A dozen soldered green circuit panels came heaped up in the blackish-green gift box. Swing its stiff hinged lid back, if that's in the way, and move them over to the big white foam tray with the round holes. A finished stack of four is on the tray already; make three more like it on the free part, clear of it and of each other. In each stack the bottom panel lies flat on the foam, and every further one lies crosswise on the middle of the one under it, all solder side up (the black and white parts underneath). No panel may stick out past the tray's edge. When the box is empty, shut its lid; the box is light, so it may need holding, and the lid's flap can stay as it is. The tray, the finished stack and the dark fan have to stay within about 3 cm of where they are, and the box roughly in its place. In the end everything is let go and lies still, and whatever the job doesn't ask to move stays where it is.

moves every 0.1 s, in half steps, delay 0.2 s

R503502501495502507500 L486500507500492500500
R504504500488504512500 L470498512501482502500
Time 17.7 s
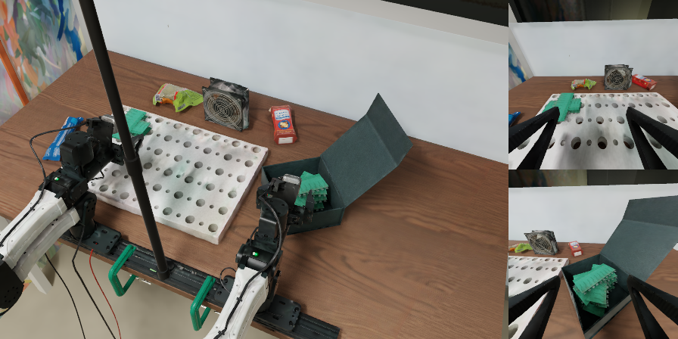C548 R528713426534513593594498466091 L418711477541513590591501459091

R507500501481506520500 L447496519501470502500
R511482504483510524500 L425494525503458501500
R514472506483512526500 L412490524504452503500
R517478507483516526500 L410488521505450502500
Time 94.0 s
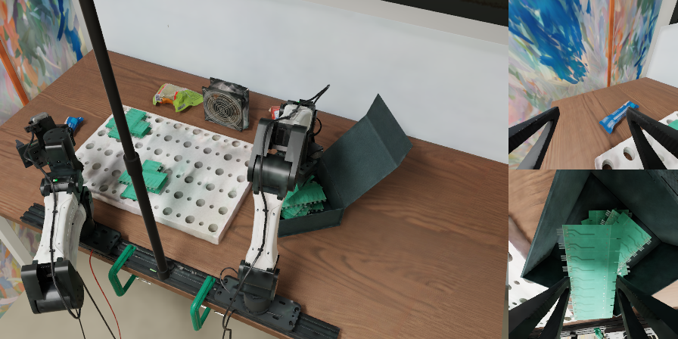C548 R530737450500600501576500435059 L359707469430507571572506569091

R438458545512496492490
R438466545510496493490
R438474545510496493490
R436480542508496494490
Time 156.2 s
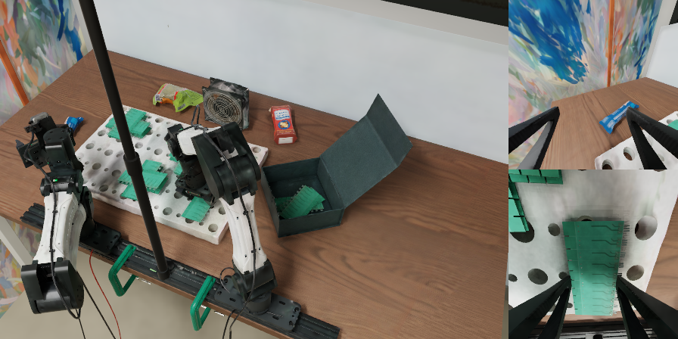C548 R469748442508599506591495460059 L359707469430507571572506569091

hold
hold
hold
hold
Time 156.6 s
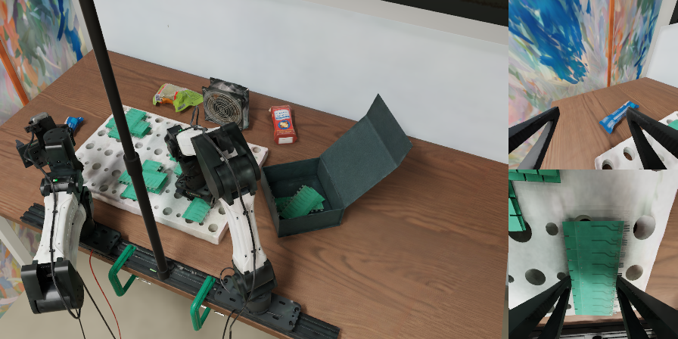C548 R469748442509599506591494460059 L359707469430507571572506569091

R500498500501500502533
R500498500501500502533
R500498500501500502518
hold
R498496501
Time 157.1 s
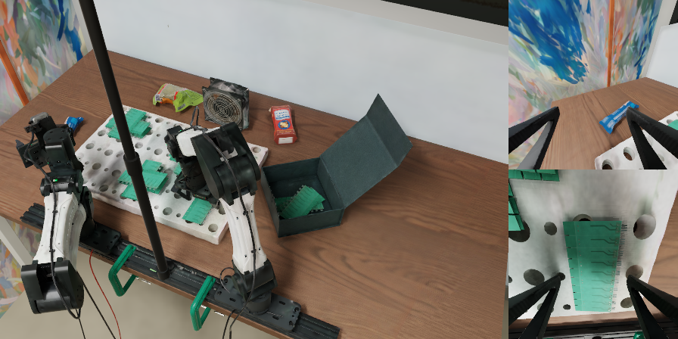C548 R470748441510599506591494460090 L359707469430507571572506569091

R498496501
R501460502
R501422502
R522410509504502505500
R537414527511504510500
R559432521509506509500
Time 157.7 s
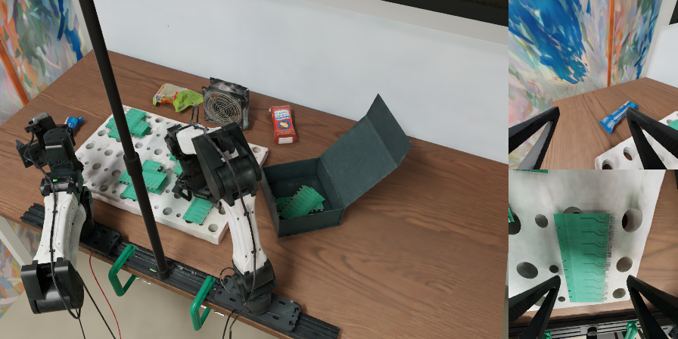C548 R471744439511599503591491460090 L359707469430507571572506569091

R574454516506506508500
R577470512504504509500
R583482502502502508500
R560492496498498505500
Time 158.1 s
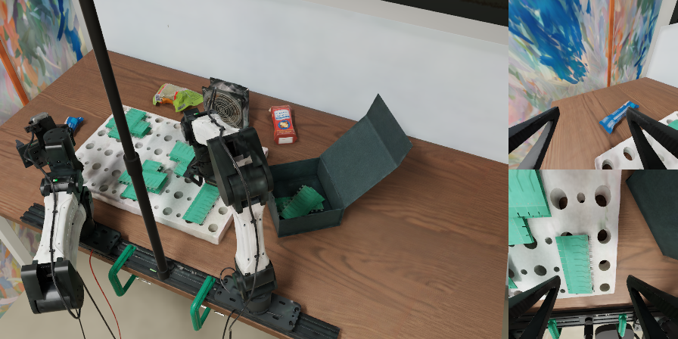C548 R481734442509599508589496454090 L359707469430507571572506569091

R558494497498496505495
R566492499499498507495
R582492500502502508500
R560492500502498508500
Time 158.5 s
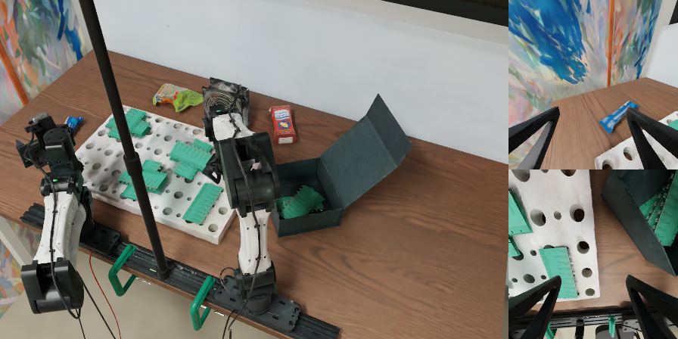C548 R493733442507599507587497451087 L359707469430507571572506569091

R557492499502496508500
R564494500502498508500
R580494500502500508500
R558494501503498507500
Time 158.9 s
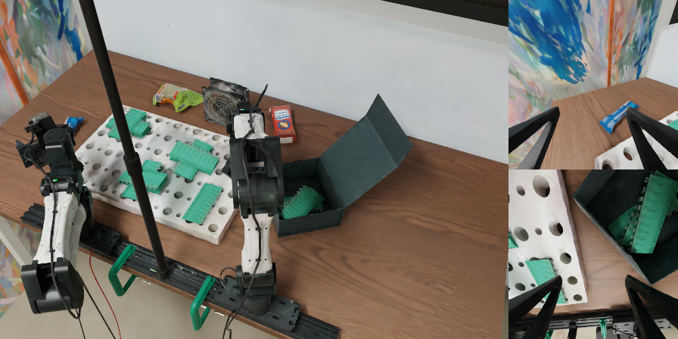C548 R505733442506600507585499448086 L359707469430507571572506569091

R556494502503496507500
R563494503503498507500
R580492504503500507500
R559492507503498507500
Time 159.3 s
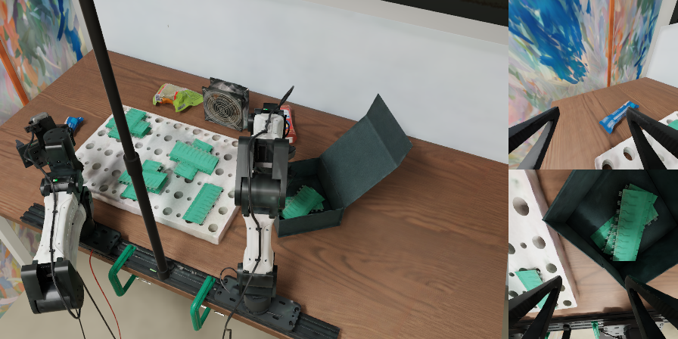C548 R516733441504600507583500445086 L359707469430507571572506569091

R558500514505496506494
R565512515504498509494
R580520515504502509500
R558514514503498507500
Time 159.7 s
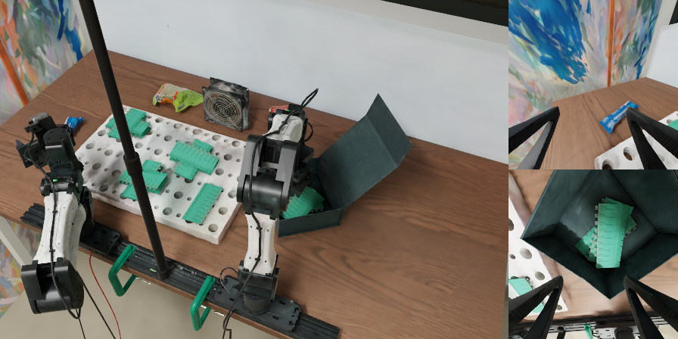C548 R528733440503600507582502442082 L359707469430507571572506569091

R533532518503496507500
R518550518505494506500
R514564511502498508500
R507568492495498509500
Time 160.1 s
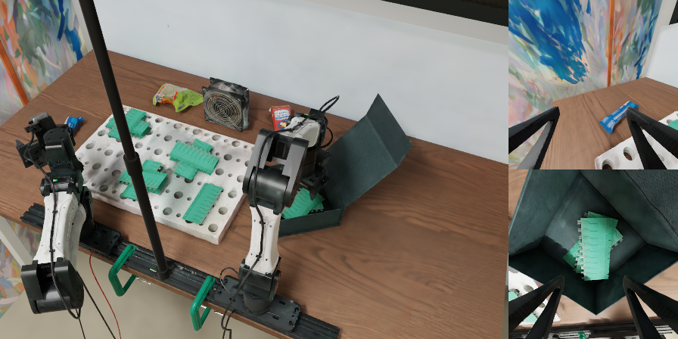C548 R537737442502600509580504441080 L359707469430507571572506569091

R503548492495498509500
R501540493497498508500
R501536497499498507500
R499540494496500506500
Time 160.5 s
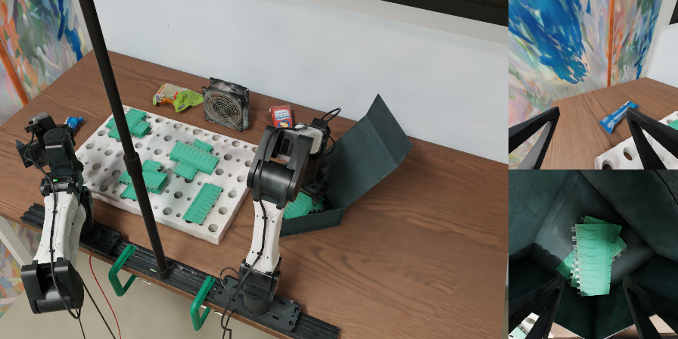C548 R539745443502599510581505441080 L359707469430507571572506569091

R497538493496500506500
R497534493496500506500
R497530495496500506500
R497530495496500506500
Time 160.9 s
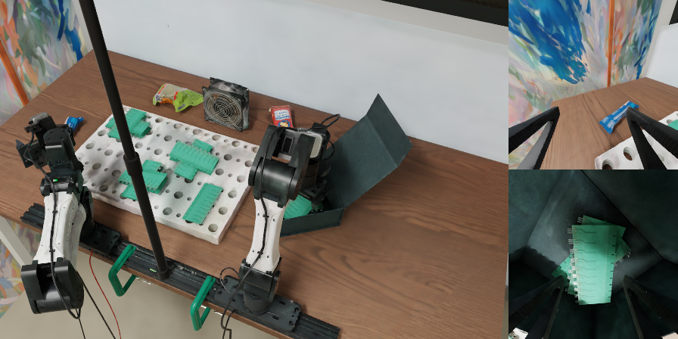C548 R539749443502599510581505441080 L359707469430507571572506569091

R497532495496500506500
R497528495496500506500
R497522495496500506500
R497516495496500506500
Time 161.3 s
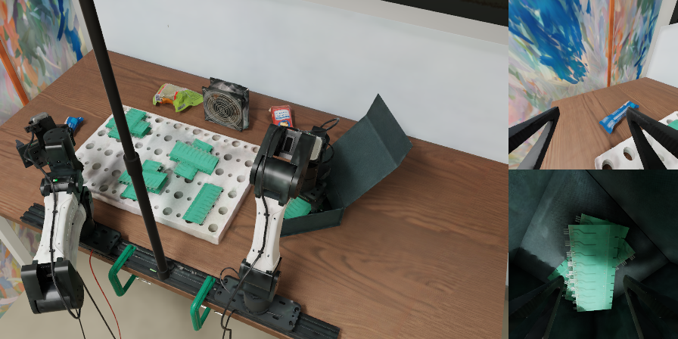C548 R539752443502599510581505441080 L359707469430507571572506569091

R497514495498500505500
R498514496498500505500
R498510496498500505500
R499506498
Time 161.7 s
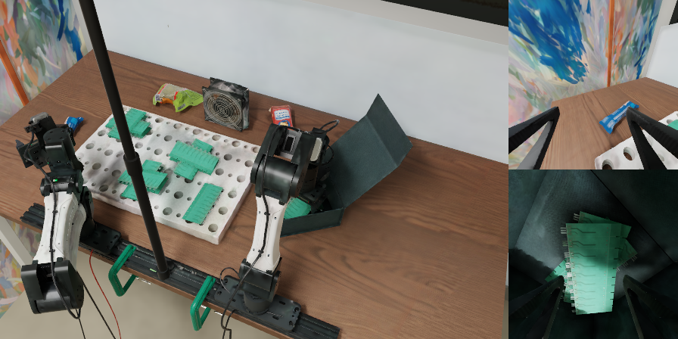C548 R539753443501600509581505441080 L359707469430507571572506569091

hold
hold
hold
hold
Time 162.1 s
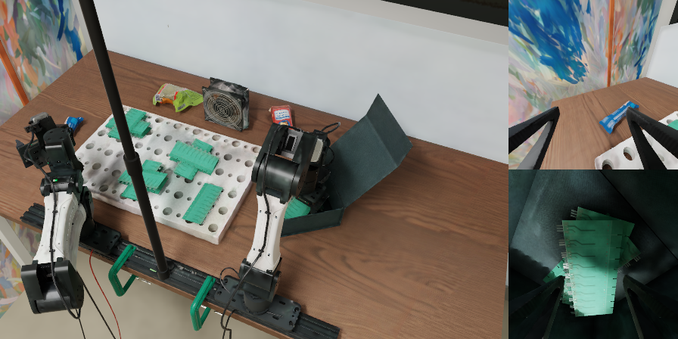C548 R538754442499600509580506441080 L359707469430507571572506569091

R503500501500500500468
R503498501500500500468
R503498501500500500486
R501498502500500500490
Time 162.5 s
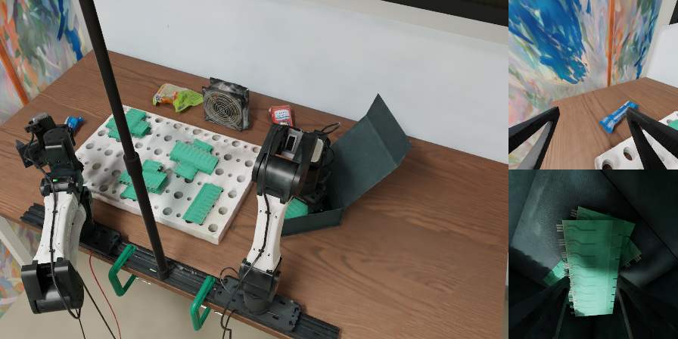C548 R538754442499600509580506441061 L359707469430507571572506569091

R501498502500500500490
R501498502500500500490
R501466502
R502434504
R502392513505500497490
R501358520513500494490
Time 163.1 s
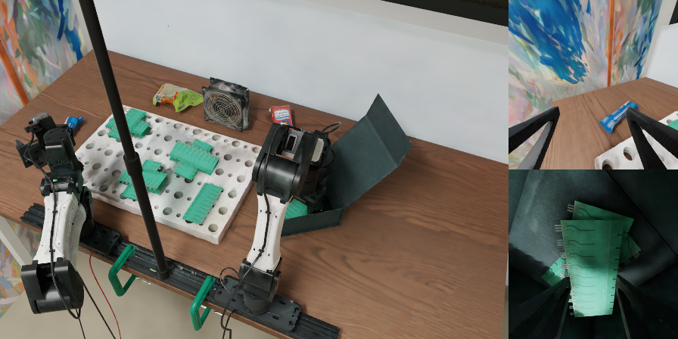C548 R538753441497600505580506441059 L359707469430507571572506569091

R480366523516488492490
R460392523515478490490
R441436515509462491490
R435462511507452492490
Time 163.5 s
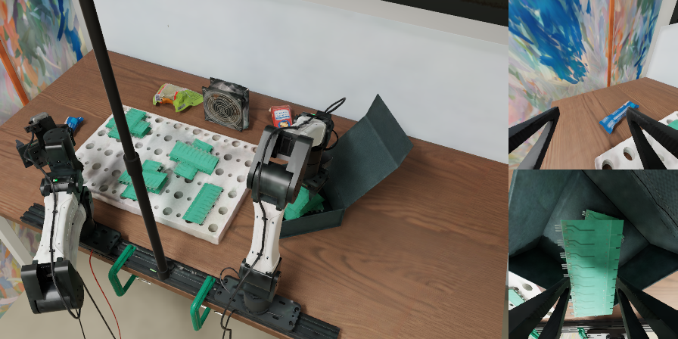C548 R537736441497600505581506442059 L359707469430507571572506569091

R435474509507448492490
R436480504505446493490
R434486496503446492490
R434492492503444492490
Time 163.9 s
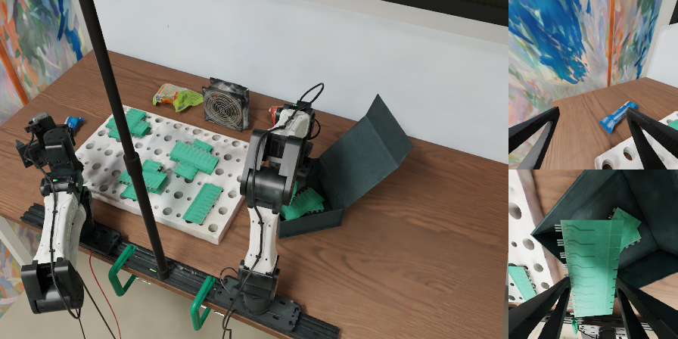C548 R526731443497600507593506462059 L359707469430507571572506569091

R433494490500444491490
R435494489502444490490
R438494490502444490490
R439494489502446490490
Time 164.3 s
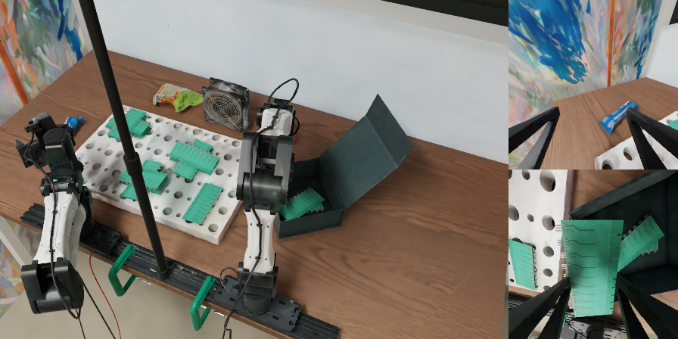C548 R515731444496600506599505490059 L359707469430507571572506569091

R440494491502446490490
R439496489503444492490
R441498488501444493490
R441500488501444493490
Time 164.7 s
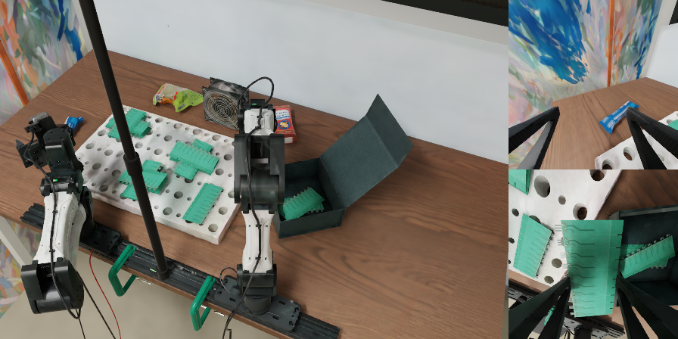C548 R504731444496600505598503518059 L359707469430507571572506569091

R440502491501444493490
R438504492501444493490
R439506494500444491490
R440508495500444491490
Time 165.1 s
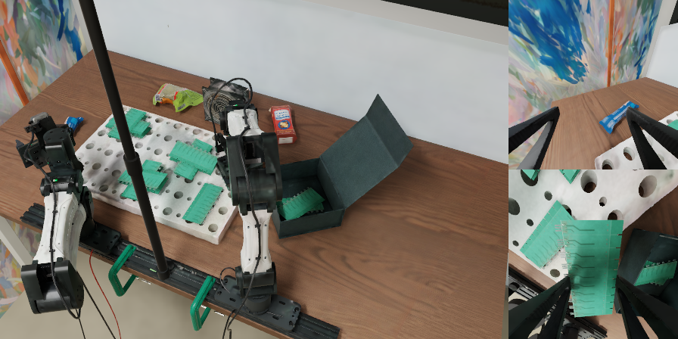C548 R494731443496600504589502546059 L359707469430507571572506569091

R441506502501444493490
R439502507502444495490
R437502508505444496490
R436504506505444496490
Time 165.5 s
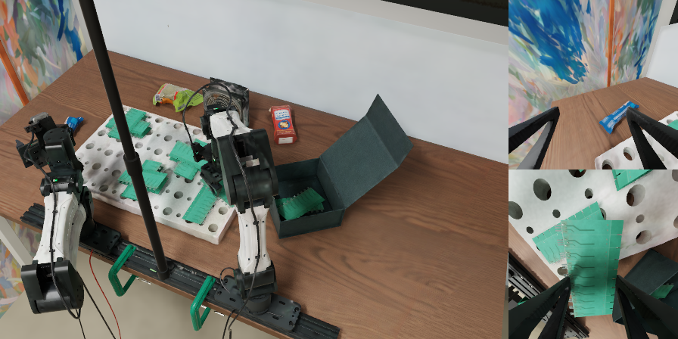C548 R485734441497600501575502566059 L359707469430507571572506569091

R442518503503446496490
R450526506503452496490
R463526507505464496490
R476524505505476497490
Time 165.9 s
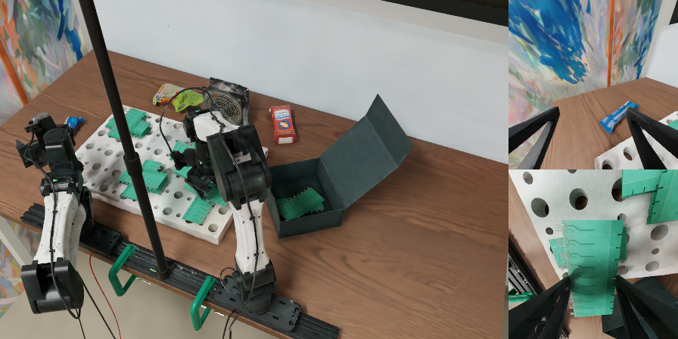C548 R474736441497600499551502586059 L359707469430507571572506569091

R487524504505486497490
R495530498503492496490
R498532487497494495490
R498530487497496495490
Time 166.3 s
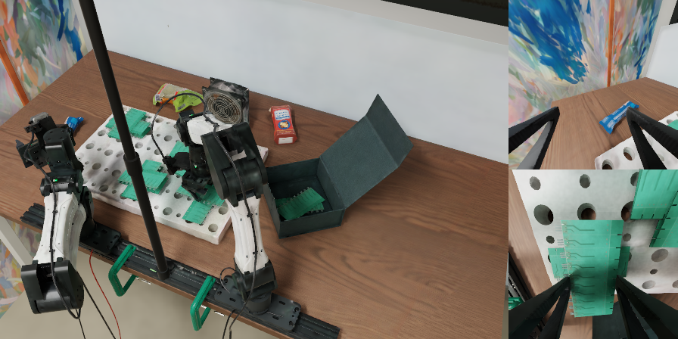C548 R471740443496600502542500591059 L359707469430507571572506569091

R497528490499496494490
R497526490500496496490
R498528487499496494490
R498522487497496495490
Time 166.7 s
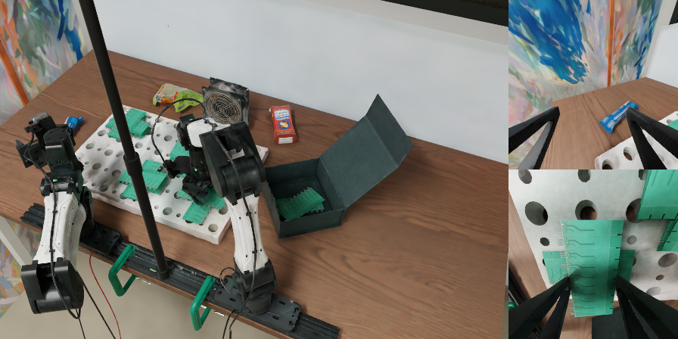C548 R470743443496600501541501591059 L359707469430507571572506569091

R498516487497496495490
R499512489
R498508492
R497508490
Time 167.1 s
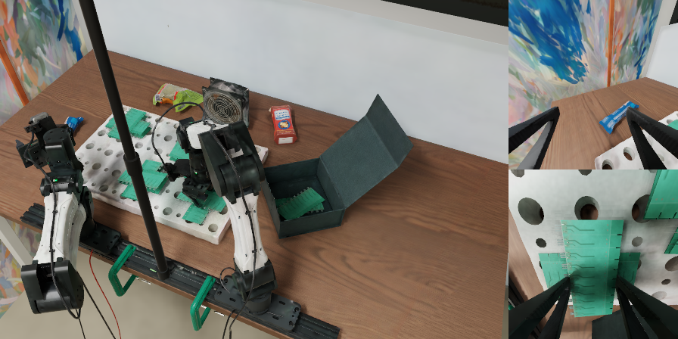C548 R470746443497600500541501591059 L359707469430507571572506569091

R498508492
R502506495
hold
hold
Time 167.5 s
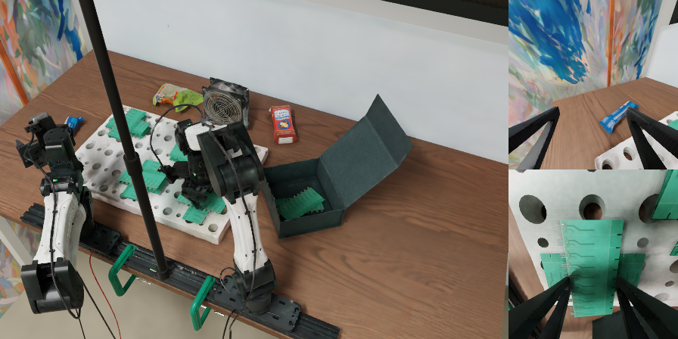C548 R470746442498600500539501592059 L359707469430507571572506569091

hold
hold
hold
R498500501501500502533
R498500501501500502533
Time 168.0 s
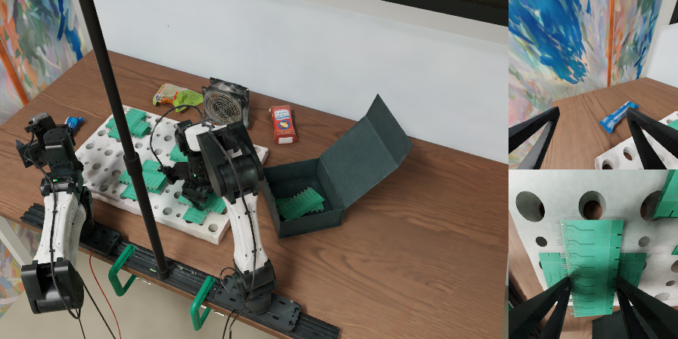C548 R470747442499600500539501592059 L359707469430507571572506569091

R500498500500500500519
hold
hold
hold
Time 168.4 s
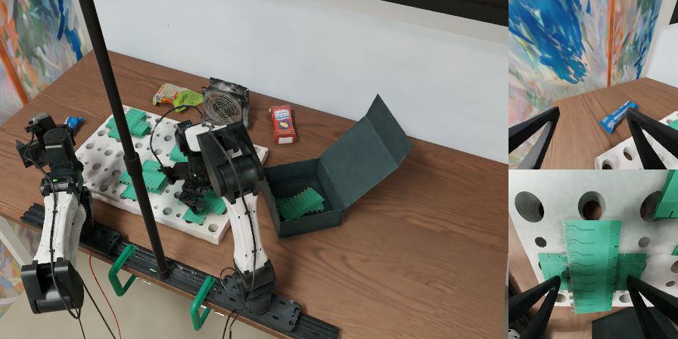C548 R470747442499600500539500592090 L359707469430507571572506569091

R500462500
R502424499
R511408513506516504500
R517406527516530506500
R535428523516544506500
R552452521512554503500
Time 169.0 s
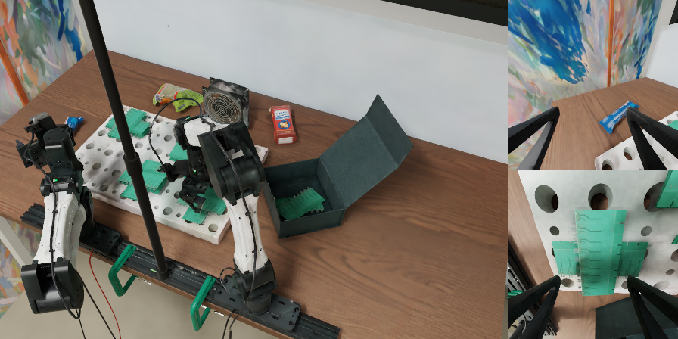C548 R472742439501600495539504592090 L359707469430507571572506569091

R560466520510560502500
R565476511507562501500
R567480506506562499500
R567482501504562500500
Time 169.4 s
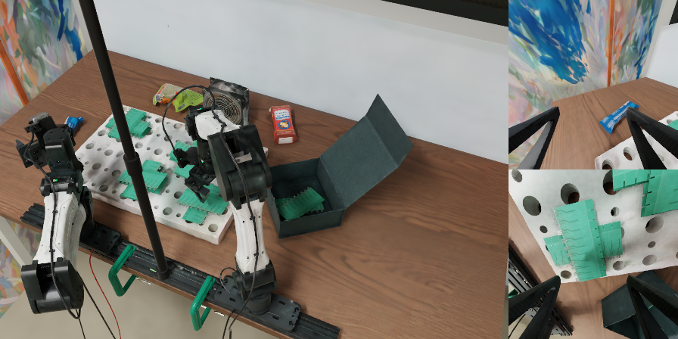C548 R479735442499600499561501579090 L359707469430507571572506569091

R567484501504562500500
R569484500506562499500
R568484498506562499496
R567482501506562499500
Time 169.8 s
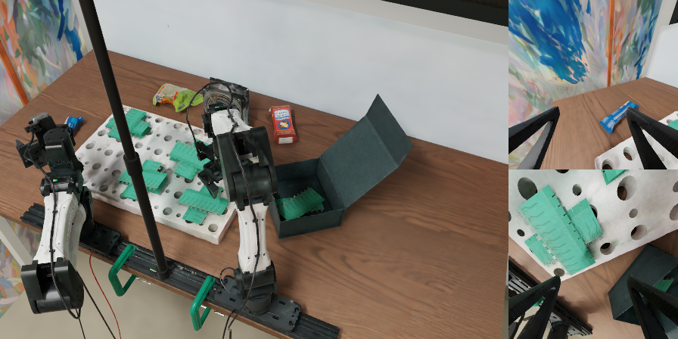C548 R488734442500600500581500559090 L359707469430507571572506569091

R567482501506562499500
R567484501506562499500
R568484498506562499500
R568484498505562497500
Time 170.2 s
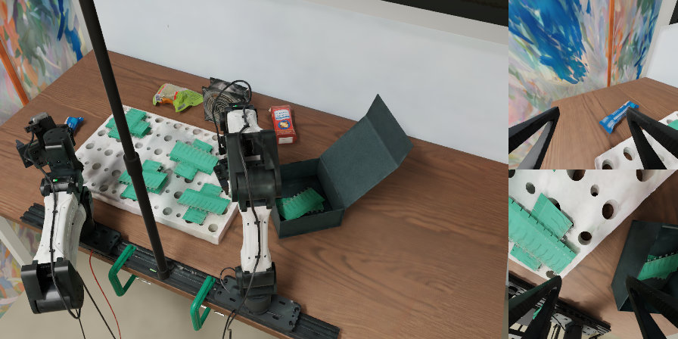C548 R498734442500600500594500533087 L359707469430507571572506569091

R568484498505562497500
R568484498507562497500
R569484500508562498500
R568484498508562498500
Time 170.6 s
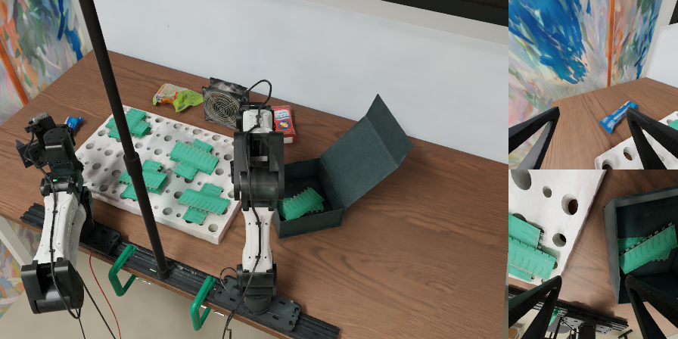C548 R508734442501600500600499504087 L359707469430507571572506569091

R569484500508560498495
R567484501507560497495
R568484503507560497500
R570486507509562496500
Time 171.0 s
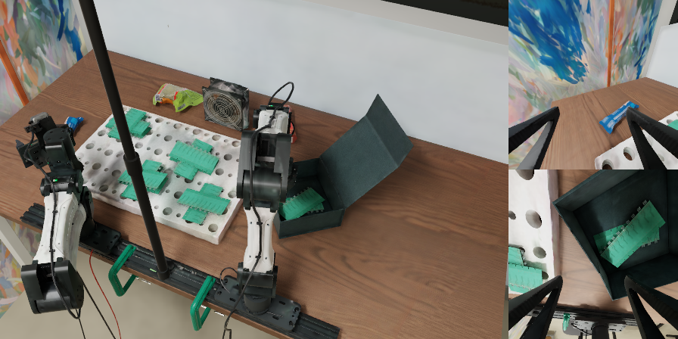C548 R518734441501600500597499475083 L359707469430507571572506569091

R570492511509562496500
R570498513509562496500
R562514514507562497500
R557526513507562497500
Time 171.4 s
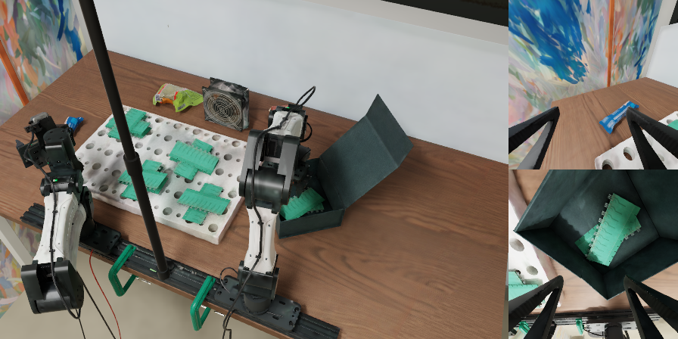C548 R527734440502600501586499449082 L359707469430507571572506569091

R542548509505550497500
R529562500502538499500
R516566488496526500500
R514552487496520500500
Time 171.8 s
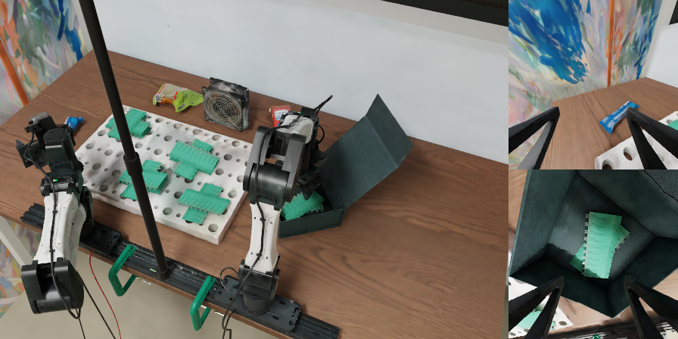C548 R533738443504600506572501431082 L359707469430507571572506569091

R515540490499514498500
R514534493499512498500
R514532491497510499500
R514528491497510499500
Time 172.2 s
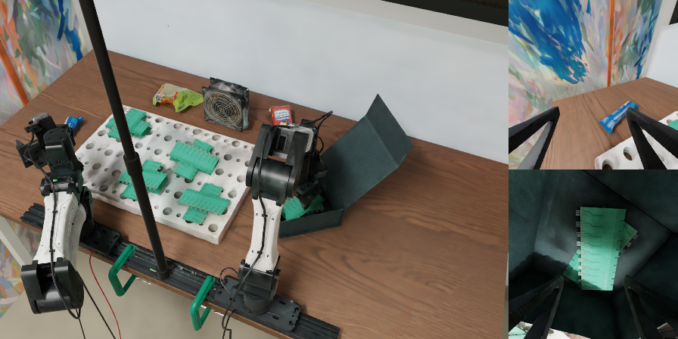C548 R534748443503600505566501425082 L359707469430507571572506569091

R514524493499508498500
R514520493499508498500
R513520494499508498500
R512522492497508499500
